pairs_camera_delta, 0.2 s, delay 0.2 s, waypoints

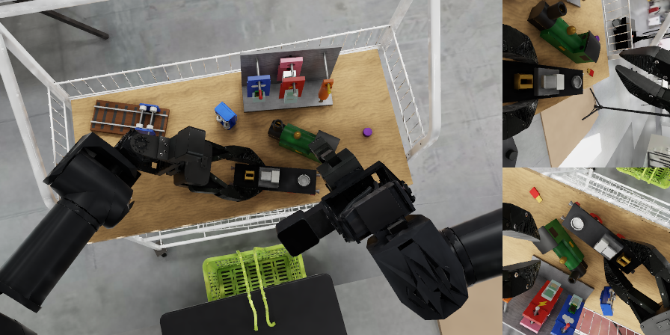R 125 -22 836, -12 -31 94, -56 -76 -32, 28. L 16 21 919, 86 19 47, -9 97 -24, 48. Camera 979, 0 -23 -97

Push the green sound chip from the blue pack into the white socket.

R: position x=-25 y=-19 z=+5 rotation rx=+8.1 ry=+9.2 rz=-12.4 grip=+1 | L: position x=+0 y=+0 z=+0 rotation rx=+0.0 ry=-0.1 rz=+0.0 grip=-43
